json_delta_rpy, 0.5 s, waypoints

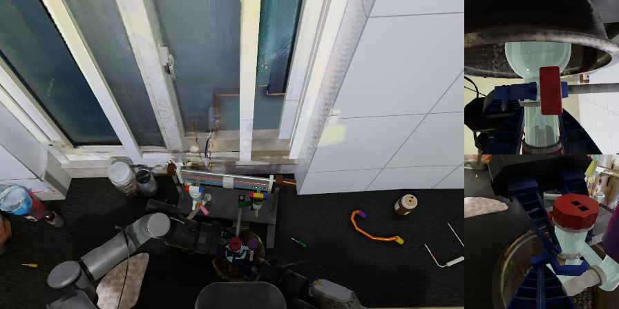R 278 -29 96, 47 80 -38, 86 -51 1, 0. L 322 -20 129, -12 -86 -50, 99 -14 1, 34. Camera 45 -24 1316, 45 1 -89, -1 -100 -2

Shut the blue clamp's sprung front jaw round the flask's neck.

{"right": {"position": {"x": 0.0, "y": 0.0, "z": -2.0}, "rotation": {"roll": 0.5, "pitch": 0.0, "yaw": 0.0}}, "left": {"rotation": {"roll": -0.4, "pitch": -0.1, "yaw": 0.5}, "grip": 0.00}}
